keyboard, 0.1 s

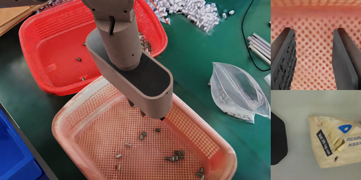R 263 477 -114, -1 100 -2, 62 -1 -78, 82. L 7 549 284, 11 99 11, 71 0 -71, 23. Camera 599, 0 87 50, 100 1 0

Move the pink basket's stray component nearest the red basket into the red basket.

L> a3 w3 q3
